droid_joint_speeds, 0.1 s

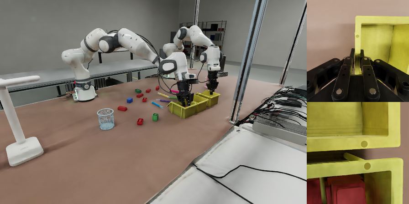R joints 23 56 10 -67 -25 135 -40, 725 -130 63, 29 -2 -96, 95 -7 29, 40. L joints -20 48 -7 -78 9 138 -25, 713 208 72, 14 -8 -99, -6 -100 7, 10. Camera 1295 -925 505, -69 61 -40, 66 75 0

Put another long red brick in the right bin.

[-0.03, -0.31, 0.04, -0.22, 0.05, -0.11, 0.03, 0.46, 0.00, 0.00, 0.00, 0.00, 0.00, 0.00, 0.00, 0.99]
